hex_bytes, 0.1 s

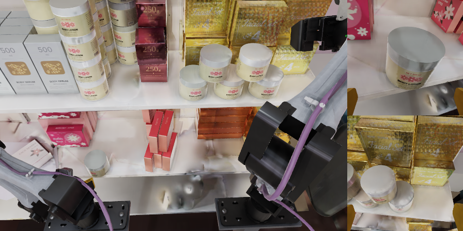R 319 291 509, -11 47 88, 99 -3 14, 92. L -362 890 470, 32 29 90, 94 -18 -27, 92. Camera 567, 0 75 67, 100 0 0

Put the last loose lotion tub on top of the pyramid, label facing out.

7F98407F07FE8088130007EB8088057FA8047F7000
